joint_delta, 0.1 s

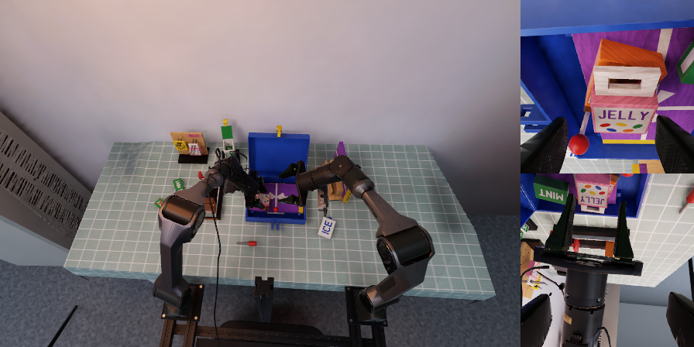R joints 19 96 -71 52 57 83, 309 -27 212, 8 74 -67, -100 2 -10, 78. L joints -21 117 -79 -38 56 -85, 339 45 75, -9 -50 -86, 99 -11 -4, 58. Camera -126 20 1053, 50 3 -86, 2 -100 -2

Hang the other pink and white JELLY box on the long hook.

R500500500500500500501 L492511512486461524501
